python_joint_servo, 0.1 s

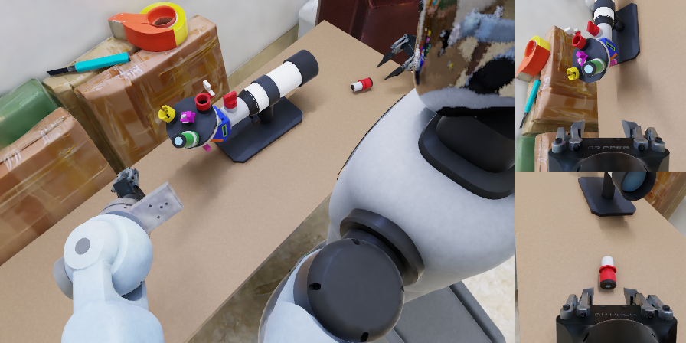R joints -78 13 21 57 42 36 -70, 331 -544 514, 36 64 -68, 92 -37 14, 45. L joints 135 -14 -104 -135 -14 13 43, 394 235 740, 57 -43 -70, -76 4 -65, 57. Camera -15 357 1415, 36 -37 -86, -72 -70 0
right.servo_j([-1.357, 0.229, 0.373, 0.996, 0.741, 0.629, -1.213])
right.gripper.move(0.045)
left.servo_j([2.352, -0.239, -1.815, -2.355, -0.244, 0.228, 0.746])
left.gripper.move(0.057)

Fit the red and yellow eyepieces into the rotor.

right.gripper.move(0.046)
left.servo_j([2.411, -0.460, -1.769, -2.409, -0.251, 0.198, 0.652])
